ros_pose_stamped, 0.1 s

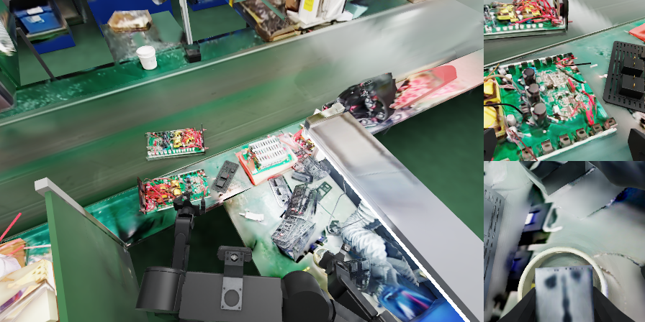R 214 -412 63, 58 -13 -80, -45 -87 -19, 39. L 448 221 96, 93 -2 -38, -1 -100 2, 99. Camera -86 -9 1227, 56 0 -83, 5 -100 3
right_pose: {position: {x: 0.2138, y: -0.4122, z: 0.0628}, orientation: {x: -0.915, y: 0.252, z: -0.315, w: 0.014}}
right_gripper: {position: 0.0392}
left_pose: {position: {x: 0.4484, y: 0.2213, z: 0.0964}, orientation: {x: 0.830, y: 0.001, z: 0.558, w: 0.013}}
left_gripper: {position: 0.0993}

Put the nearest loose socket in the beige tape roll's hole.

right_pose: {position: {x: 0.2143, y: -0.4083, z: 0.0673}, orientation: {x: -0.915, y: 0.248, z: -0.317, w: 0.017}}
right_gripper: {position: 0.0277}
left_pose: {position: {x: 0.4474, y: 0.2213, z: 0.0944}, orientation: {x: 0.830, y: 0.001, z: 0.558, w: 0.013}}
